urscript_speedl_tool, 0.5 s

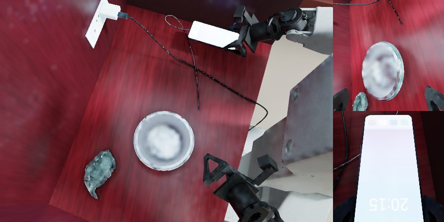R 211 748 504, -68 69 24, 33 0 94, 76. L 130 652 75, -30 62 73, 67 68 -31, 89. Camera 835, 0 95 32, 100 0 0

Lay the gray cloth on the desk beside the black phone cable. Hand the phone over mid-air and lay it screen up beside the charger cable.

speedl(in_tool([-0.063, 0.010, 0.060, 0.00, 0.00, 0.00]), a=5) # right
rq_move(154) # right
speedl(in_tool([0.002, -0.001, 0.001, 0.01, -0.01, -0.01]), a=5) # left
rq_move(0) # left
